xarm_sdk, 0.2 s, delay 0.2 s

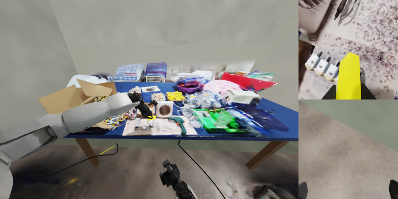R 444 -60 -243, 73 24 -63, 43 -89 15, 89. L 645 56 92, 18 -48 -86, -94 -35 0, 26. Base. Camera 148 61 520, 87 1 -48, 1 -100 0
right.set_servo_cartesian([443.7, -59.6, -243.1, 166.9, -49.3, 35.5])
right.set_gripper_position(845)
left.set_servo_cartesian([644.6, 56.3, 92.1, -179.9, -31.1, -69.7])
left.set_gripper_position(248)
base.move(0.0, 0.0, 0.0)

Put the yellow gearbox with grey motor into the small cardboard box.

right.set_servo_cartesian([443.8, -59.5, -243.0, 166.9, -49.3, 35.5])
right.set_gripper_position(843)
left.set_servo_cartesian([685.9, 90.9, 91.7, -180.7, -30.9, -57.4])
left.set_gripper_position(177)
